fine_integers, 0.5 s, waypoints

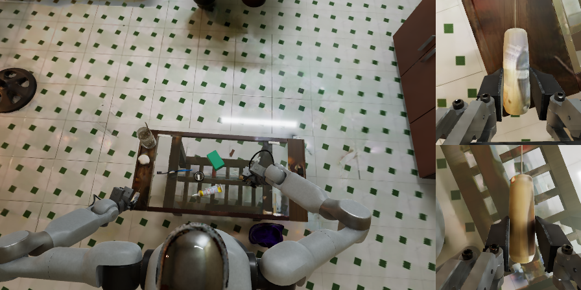R 407 -195 23, 14 31 -94, 91 -42 0, 26. L 283 376 27, 32 -12 -94, -33 -94 0, 26. Camera 44 -40 1473, 36 0 -93, 3 -100 1
40682,-19458,2283,-24594,-15757,-4354,2552,28310,37627,2676,29902,-5126,5263,2638

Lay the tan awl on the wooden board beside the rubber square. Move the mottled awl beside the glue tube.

41042,-19370,5028,-24585,-15753,-4460,1140,28599,37773,5300,29924,-5138,5340,1342
